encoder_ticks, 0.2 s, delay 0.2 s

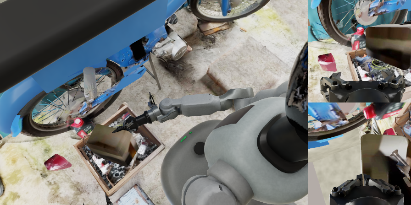R joints -37 80 -29 73 130 -27 -1, 421 287 326, 26 96 -6, -35 3 -94, 3. L joints 127 -59 -78 -101 -37 1 43, 235 520 315, 79 -20 -58, -25 -97 -1, 97. Camera 101 295 1281, 31 -25 -92, -63 -77 0
1632,2963,1722,2881,3529,1744,2040,3,3496,1381,1158,896,1626,2060,2534,97

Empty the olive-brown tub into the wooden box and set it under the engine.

1630,2976,1675,2802,3627,1704,1922,0,3496,1381,1158,896,1626,2060,2534,97
